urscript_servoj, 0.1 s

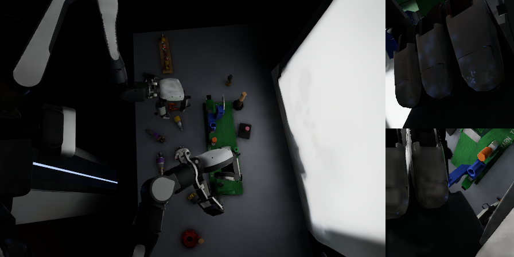R joints -9 -70 41 -67 -48 -46, 457 -116 203, 22 -41 -88, -73 -67 12, 89, tips 28 131 69, 31 14 79, 22 72 5, 35 72 -11, 50 70 -24. L joints 63 -61 35 -67 -77 87, 324 197 38, 23 -73 -65, 95 30 0, 43, tips 36 -106 73, 37 -37 75, 19 -71 12, 34 -70 -2, 41 -78 -26. Camera 358 -130 866, 3 29 -96, 99 -11 0
servoj([-0.1641, -1.2184, 0.7232, -1.1730, -0.8305, -0.8105]) # right
rq_move(16) # right
set_thumb([0.028, 0.131, 0.069]) # right
set_index([0.031, 0.014, 0.079]) # right
set_middle([0.022, 0.072, 0.005]) # right
set_ring([0.035, 0.072, -0.011]) # right
set_little([0.050, 0.070, -0.024]) # right
servoj([1.0935, -1.0733, 0.6034, -1.1621, -1.3520, 1.5119]) # left
rq_move(140) # left
set_thumb([0.036, -0.106, 0.073]) # left
set_index([0.037, -0.037, 0.075]) # left
set_middle([0.019, -0.071, 0.012]) # left
set_ring([0.034, -0.070, -0.002]) # left
set_little([0.041, -0.078, -0.026]) # left

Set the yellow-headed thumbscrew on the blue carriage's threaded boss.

rq_move(2) # right
set_thumb([0.028, 0.130, 0.070]) # right
set_index([0.032, 0.014, 0.079]) # right
servoj([1.0895, -1.1209, 0.6310, -1.1667, -1.3744, 1.5291]) # left
rq_move(126) # left
set_thumb([0.036, -0.105, 0.073]) # left
set_index([0.037, -0.038, 0.075]) # left
